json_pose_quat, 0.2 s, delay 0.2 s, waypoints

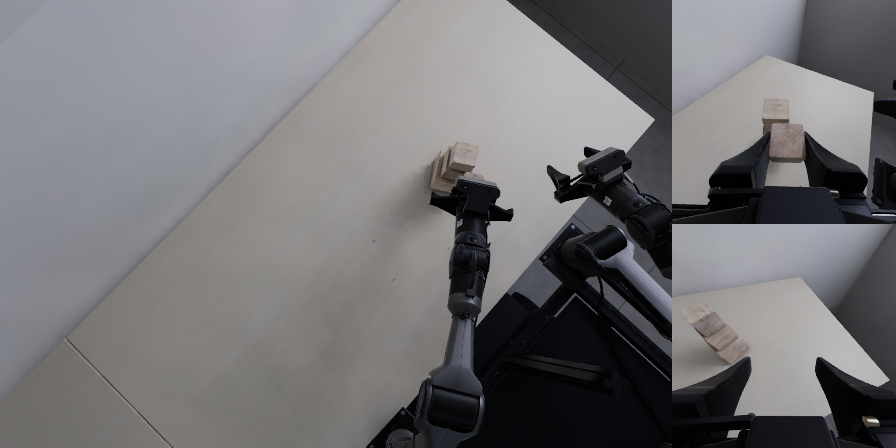R 174 -370 221, 73 -27 -63, -33 -94 2, 83. L 290 -189 221, 41 -71 -57, -85 -52 3, 38. Camera 297 211 1321, 12 -13 -98, -71 -70 0
{"right": {"position": [0.174, -0.370, 0.221], "rotation": [0.084, 0.890, -0.147, 0.424], "gripper": 0.083}, "left": {"position": [0.290, -0.189, 0.221], "rotation": [0.236, 0.776, -0.429, 0.397], "gripper": 0.038}}

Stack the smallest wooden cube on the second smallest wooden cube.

{"right": {"position": [0.174, -0.369, 0.221], "rotation": [0.082, 0.890, -0.144, 0.424], "gripper": 0.084}, "left": {"position": [0.308, -0.205, 0.243], "rotation": [0.222, 0.776, -0.428, 0.406], "gripper": 0.000}}
